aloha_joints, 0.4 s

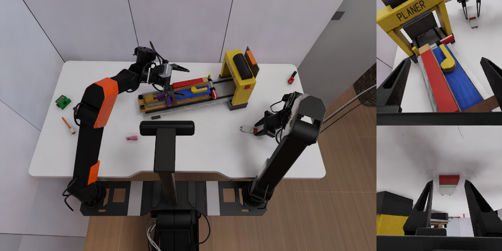R joints -24 107 -59 46 29 75, 256 -356 16, 9 46 -88, -98 20 1, 42. L joints -29 127 -97 -2 -60 47, 390 -44 167, -4 -97 -26, -94 12 -31, 96. Camera -178 -37 896, 46 -2 -89, -1 -100 2
[-0.503, 2.211, -1.689, -0.029, -1.053, 0.818, 0.99, -0.423, 1.875, -1.038, 0.808, 0.512, 1.317, 0.44]

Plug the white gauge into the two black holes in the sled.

[-0.503, 2.211, -1.689, -0.029, -1.053, 0.818, 1.00, -0.416, 1.877, -1.021, 0.785, 0.516, 1.327, 0.00]
